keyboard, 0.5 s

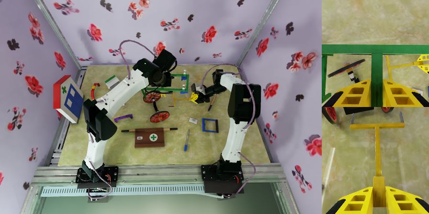R 192 786 516, -75 66 0, -3 -3 100, 14. L 10 618 508, 18 84 52, 98 -12 -14, 12. Camera 847, 0 86 50, 100 0 0

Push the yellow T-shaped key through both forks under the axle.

R> r1 w1 x14 L> a2 f51 s2 q1 j1 x12
